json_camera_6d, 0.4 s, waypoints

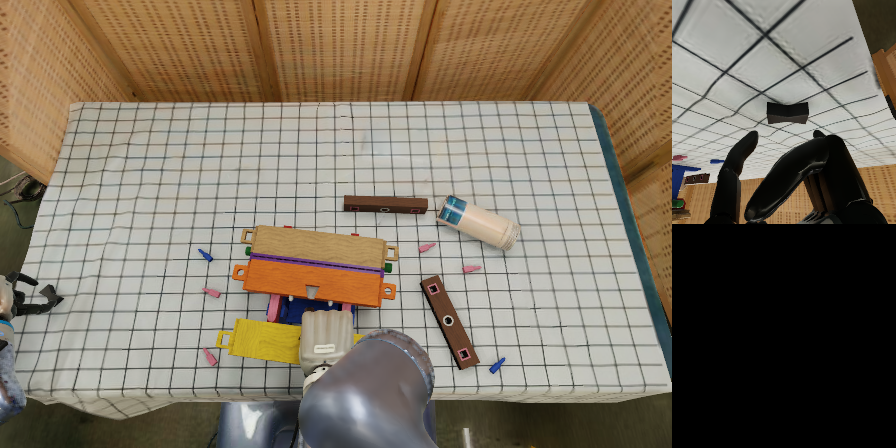R -40 211 672, -48 41 77, 3 -87 49, 63, tips -26 91 121, -39 142 137, -40 85 90, -52 87 72, -66 87 59. L -612 146 822, 42 -17 89, -76 -60 24, 58, tips 19 89 120, 39 136 139, 33 85 81, 45 87 64, 61 89 53. Camera 850, -1 -38 -93
{"right": {"position": [-0.040, 0.211, 0.672], "rotation": [-0.877, -0.259, -0.404, 0.034, -0.873, 0.486], "gripper": 0.063, "thumb": [-0.026, 0.091, 0.121], "index": [-0.039, 0.142, 0.137], "middle": [-0.040, 0.085, 0.090], "ring": [-0.052, 0.087, 0.072], "little": [-0.066, 0.087, 0.059]}, "left": {"position": [-0.612, 0.146, 0.822], "rotation": [-0.494, 0.779, 0.386, -0.761, -0.602, 0.243], "gripper": 0.058, "thumb": [0.019, 0.089, 0.120], "index": [0.039, 0.136, 0.139], "middle": [0.033, 0.085, 0.081], "ring": [0.045, 0.087, 0.064], "little": [0.061, 0.089, 0.053]}}

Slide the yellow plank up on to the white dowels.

{"right": {"position": [-0.043, 0.200, 0.676], "rotation": [-0.870, -0.263, -0.417, 0.031, -0.873, 0.487], "gripper": 0.045, "thumb": [-0.026, 0.091, 0.122], "index": [-0.039, 0.141, 0.137], "middle": [-0.040, 0.085, 0.090], "ring": [-0.052, 0.087, 0.072], "little": [-0.066, 0.087, 0.059]}, "left": {"position": [-0.612, 0.146, 0.822], "rotation": [-0.494, 0.779, 0.386, -0.760, -0.602, 0.243], "gripper": 0.064, "thumb": [0.019, 0.090, 0.120], "index": [0.039, 0.136, 0.139], "middle": [0.033, 0.085, 0.081], "ring": [0.045, 0.087, 0.064], "little": [0.061, 0.089, 0.053]}}
